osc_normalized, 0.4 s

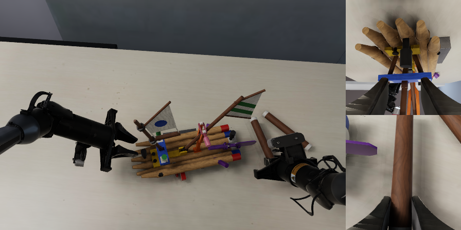R 330 -275 33, 61 20 -76, 30 -95 -1, 21. L 296 110 104, 10 -76 -65, 99 14 0, 33. Camera -8 -31 734, 55 6 -83, 10 -99 0

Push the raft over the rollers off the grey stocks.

[0.000, 0.005, -0.008, -0.005, -0.001, 0.011, 1.00, -0.002, 0.002, -0.002, 0.002, 0.001, 0.005, 0.30]
